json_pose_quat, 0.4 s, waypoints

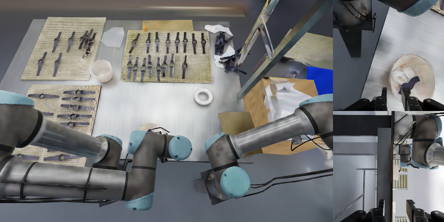R 283 -604 5, -3 100 1, 0 -1 100, 40. L 165 44 160, 22 30 -93, 94 20 29, 28. Camera -11 -6 968, 41 0 -91, -2 -100 -1
{"right": {"position": [0.283, -0.604, 0.005], "rotation": [0.010, 0.010, -0.705, -0.709], "gripper": 0.040}, "left": {"position": [0.165, 0.044, 0.160], "rotation": [0.003, -0.603, -0.775, -0.189], "gripper": 0.028}}

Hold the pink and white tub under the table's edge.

{"done": true}
